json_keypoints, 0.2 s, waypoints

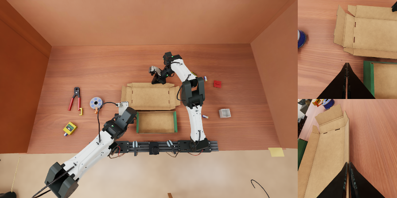R 423 -7 35, -24 68 -69, 94 -2 -35, 6. L 201 164 72, 56 2 -83, 5 -100 0, 0. Camera 39 25 878, 30 0 -95, -1 -100 0
{"right": {"points": [451.7, -89.0, 118.3, 410.5, -7.0, 39.9, 434.7, -7.5, 30.9]}, "left": {"points": [134.1, 161.5, 171.5, 201.2, 154.2, 71.8, 200.3, 174.2, 71.7]}}

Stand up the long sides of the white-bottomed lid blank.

{"right": {"points": [450.5, -92.2, 117.8, 411.9, -9.1, 39.6, 430.6, -9.4, 32.6]}, "left": {"points": [134.0, 161.5, 171.4, 201.1, 154.3, 71.6, 200.2, 174.3, 71.6]}}
